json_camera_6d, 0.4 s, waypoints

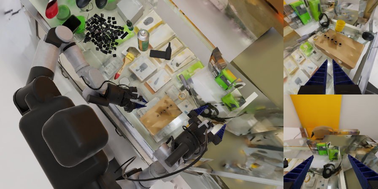R 309 91 1096, 73 -59 36, 67 73 -16, 103. L 18 47 1300, 82 26 52, -21 97 -15, 17. Camera 1379, 0 -20 -98
{"right": {"position": [0.309, 0.091, 1.096], "rotation": [0.168, -0.356, -0.919, 0.666, 0.728, -0.161], "gripper": 0.103}, "left": {"position": [0.018, 0.047, 1.300], "rotation": [0.537, -0.015, -0.843, -0.209, 0.966, -0.150], "gripper": 0.017}}

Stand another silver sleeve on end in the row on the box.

{"right": {"position": [0.309, 0.091, 1.096], "rotation": [0.168, -0.356, -0.919, 0.666, 0.728, -0.161], "gripper": 0.103}, "left": {"position": [-0.028, -0.003, 1.343], "rotation": [0.814, 0.200, -0.546, -0.313, 0.942, -0.122], "gripper": 0.016}}
